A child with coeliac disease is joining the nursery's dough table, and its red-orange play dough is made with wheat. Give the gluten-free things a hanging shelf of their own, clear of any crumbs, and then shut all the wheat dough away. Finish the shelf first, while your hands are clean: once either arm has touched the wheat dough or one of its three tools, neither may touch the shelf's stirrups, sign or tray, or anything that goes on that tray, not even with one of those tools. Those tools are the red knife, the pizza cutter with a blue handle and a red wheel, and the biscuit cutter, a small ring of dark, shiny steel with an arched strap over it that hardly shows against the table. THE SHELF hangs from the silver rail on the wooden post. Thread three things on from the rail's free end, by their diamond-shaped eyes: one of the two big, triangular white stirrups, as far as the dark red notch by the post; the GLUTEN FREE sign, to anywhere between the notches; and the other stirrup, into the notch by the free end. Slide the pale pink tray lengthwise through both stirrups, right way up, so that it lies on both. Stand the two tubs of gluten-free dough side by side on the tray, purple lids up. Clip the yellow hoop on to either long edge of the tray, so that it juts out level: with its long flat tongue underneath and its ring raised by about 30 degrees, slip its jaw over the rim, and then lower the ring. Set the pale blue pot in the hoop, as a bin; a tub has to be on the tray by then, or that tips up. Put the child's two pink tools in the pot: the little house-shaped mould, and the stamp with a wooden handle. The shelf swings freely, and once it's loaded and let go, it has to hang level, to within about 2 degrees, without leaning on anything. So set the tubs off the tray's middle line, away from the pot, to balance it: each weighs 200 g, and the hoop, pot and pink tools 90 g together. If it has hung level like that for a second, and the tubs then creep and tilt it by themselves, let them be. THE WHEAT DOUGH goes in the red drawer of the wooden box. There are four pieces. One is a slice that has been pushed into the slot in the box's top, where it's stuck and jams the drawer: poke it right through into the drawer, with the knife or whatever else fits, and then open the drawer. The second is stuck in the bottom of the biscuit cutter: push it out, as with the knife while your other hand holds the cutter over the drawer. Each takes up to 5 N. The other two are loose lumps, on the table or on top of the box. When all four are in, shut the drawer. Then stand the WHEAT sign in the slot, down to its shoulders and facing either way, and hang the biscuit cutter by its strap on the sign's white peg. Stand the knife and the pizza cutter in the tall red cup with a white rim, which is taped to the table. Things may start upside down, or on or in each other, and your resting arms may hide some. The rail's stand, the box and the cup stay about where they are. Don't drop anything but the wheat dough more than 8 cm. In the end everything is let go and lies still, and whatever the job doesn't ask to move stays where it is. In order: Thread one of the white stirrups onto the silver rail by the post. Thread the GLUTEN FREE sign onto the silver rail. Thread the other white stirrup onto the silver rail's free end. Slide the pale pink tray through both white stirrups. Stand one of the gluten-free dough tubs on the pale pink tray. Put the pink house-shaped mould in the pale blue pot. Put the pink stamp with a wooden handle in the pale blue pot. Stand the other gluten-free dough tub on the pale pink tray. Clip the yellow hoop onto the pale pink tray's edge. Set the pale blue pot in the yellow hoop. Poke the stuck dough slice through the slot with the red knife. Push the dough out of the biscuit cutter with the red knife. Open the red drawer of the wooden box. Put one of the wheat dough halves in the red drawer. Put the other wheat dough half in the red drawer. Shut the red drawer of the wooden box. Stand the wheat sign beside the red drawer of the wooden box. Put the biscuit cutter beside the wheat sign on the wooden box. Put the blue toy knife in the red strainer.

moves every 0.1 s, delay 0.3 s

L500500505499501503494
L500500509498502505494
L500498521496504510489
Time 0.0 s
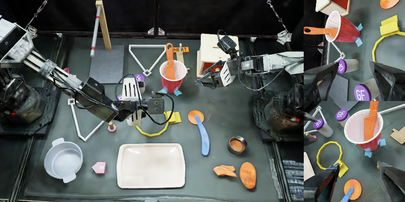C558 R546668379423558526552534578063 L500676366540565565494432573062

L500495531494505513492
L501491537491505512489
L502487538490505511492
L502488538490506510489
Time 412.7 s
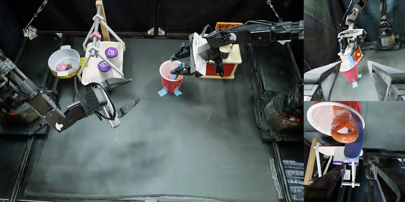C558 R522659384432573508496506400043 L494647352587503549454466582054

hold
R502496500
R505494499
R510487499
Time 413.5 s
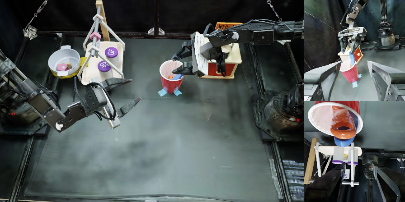C558 R525656384432573507496506400043 L494647352587503549454466582054

R521482499
R516487499
R512491499
R507496500
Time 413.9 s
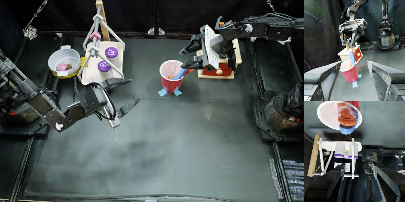C558 R531649383432573507496507400043 L494647352587503549454466582054

R504499500
R502500501
hold
hold
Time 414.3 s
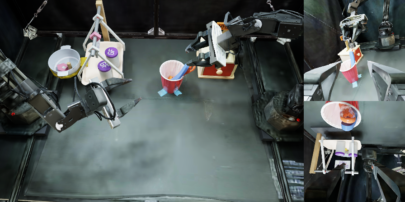C558 R534646383432573507496507400043 L494647352587503549454466582054

hold
hold
R501502500
hold
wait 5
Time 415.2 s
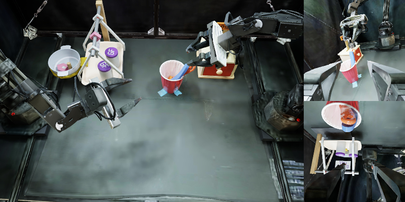C558 R534647383432573508496506400043 L494647352587503549454466582054

hold
hold
hold
hold
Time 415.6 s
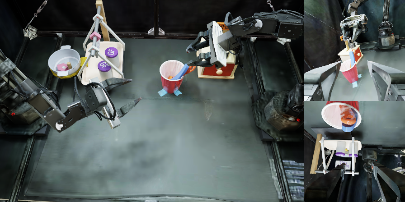C558 R534647383432573508496506400043 L494647352587503549454466582054

hold
hold
hold
hold
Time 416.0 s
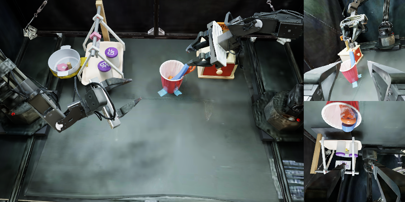C558 R534646383432573508496506400043 L494647352587503549454466582054

done
